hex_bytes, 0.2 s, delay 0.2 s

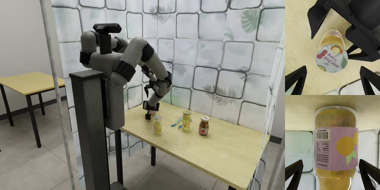R 88 605 1393, 35 41 84, -93 1 38, 85. L 81 520 1398, 0 100 -1, -97 0 -24, 80. Camera 681, 0 34 94, 100 0 0

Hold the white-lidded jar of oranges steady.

80A7FF8088098057F594D8008008008008008001CB
